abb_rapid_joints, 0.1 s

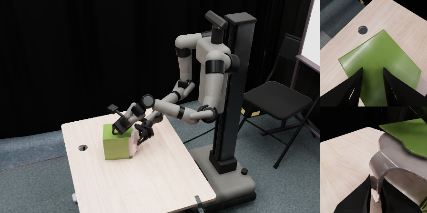R joints 11 3 -38 -105 -10 26 -10, 477 151 70, 67 65 -34, 69 -72 -1, 14. L joints -23 29 -17 -108 -3 61 -52, 572 123 154, 41 -47 -79, -77 -63 -2, 39. Camera 846 1495 1245, -28 -77 -56, -94 34 0
T_ROB_R: MoveAbsJ [10.8,3.3,-37.7,-105.1,-9.9,26.1,-9.8], vmax, fine, tool0;
T_ROB_R: g_MoveTo 13.7;
T_ROB_L: MoveAbsJ [-22.9,28.6,-17.3,-108.3,-3.2,60.9,-51.9], vmax, fine, tool0;
T_ROB_L: g_MoveTo 38.6;

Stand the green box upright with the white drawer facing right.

T_ROB_R: MoveAbsJ [9.3,2.2,-35.7,-102.6,-9.6,25.1,-11.1], vmax, fine, tool0;
T_ROB_R: g_MoveTo 0.0;
T_ROB_L: MoveAbsJ [-22.7,28.5,-17.9,-107.8,-3.2,61.3,-52.1], vmax, fine, tool0;
T_ROB_L: g_MoveTo 40.2;
